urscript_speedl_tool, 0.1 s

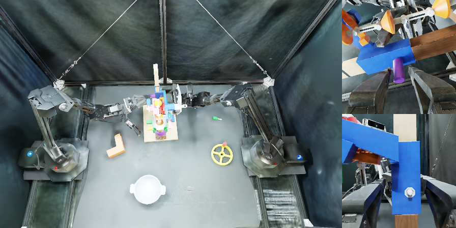R -46 873 503, -86 -51 -9, -10 -1 99, 50. L -91 891 505, 95 -6 30, -4 95 32, 26. Camera 1043, 1 90 43, 100 -2 0

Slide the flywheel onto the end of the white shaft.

speedl(in_tool([-0.003, -0.007, -0.041, 0.00, 0.00, 0.00]), a=5) # right
rq_move(51) # right
speedl(in_tool([0.001, -0.002, -0.036, 0.00, 0.00, 0.00]), a=5) # left
rq_move(147) # left
